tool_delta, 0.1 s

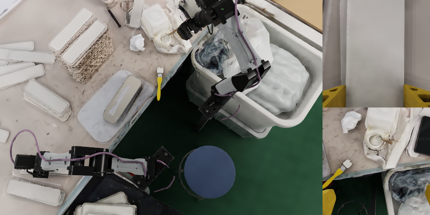R 118 940 609, -33 88 34, 69 -2 72, 94. L -540 1232 68, -41 91 -1, 4 3 100, 57. Camera 1260, 0 96 27, 100 0 0

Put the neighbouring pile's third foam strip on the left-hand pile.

R500500500 L531490451499510501497
